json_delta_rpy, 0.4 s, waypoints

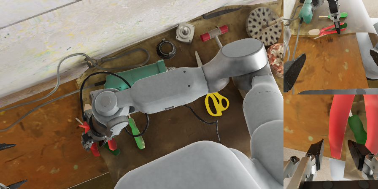R 243 133 50, -19 31 -93, -3 -95 -31, 44. L 266 321 191, 0 -78 -63, -100 0 0, 100. Camera 96 29 1292, 19 -8 -98, -39 -92 0

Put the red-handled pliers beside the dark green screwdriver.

{"right": {"position": {"x": -1.1, "y": 2.6, "z": -4.0}, "rotation": {"roll": 0.0, "pitch": 0.0, "yaw": 0.2}, "grip": 0.00}, "left": {"position": {"x": 0.0, "y": -0.7, "z": 0.4}, "rotation": {"roll": 0.0, "pitch": 0.1, "yaw": 0.0}}}
